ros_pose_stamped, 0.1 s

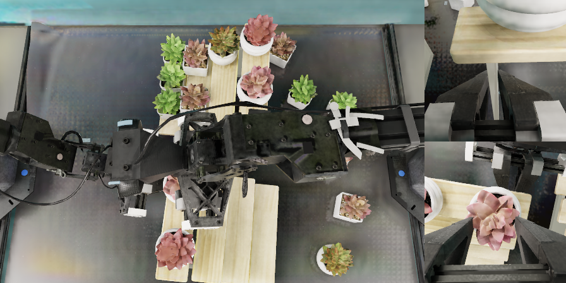R -55 51 250, -3 32 -95, 100 7 0, 41. L -30 64 122, -8 -92 -39, -100 9 0, 7. Camera -166 21 811, 29 -2 -96, 1 -100 2
right_pose: {position: {x: -0.0549, y: 0.0509, z: 0.2502}, orientation: {x: -0.672, y: -0.722, z: -0.110, w: 0.122}}
right_gripper: {position: 0.0407}
left_pose: {position: {x: -0.0295, y: 0.0637, z: 0.1215}, orientation: {x: 0.559, y: -0.616, z: 0.375, w: 0.408}}
left_gripper: {position: 0.0070}

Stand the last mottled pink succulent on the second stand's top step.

right_pose: {position: {x: -0.0561, y: 0.0496, z: 0.2459}, orientation: {x: -0.670, y: -0.725, z: -0.111, w: 0.119}}
right_gripper: {position: 0.0000}
left_pose: {position: {x: -0.0295, y: 0.0638, z: 0.1212}, orientation: {x: 0.560, y: -0.616, z: 0.374, w: 0.408}}
left_gripper: {position: 0.0000}
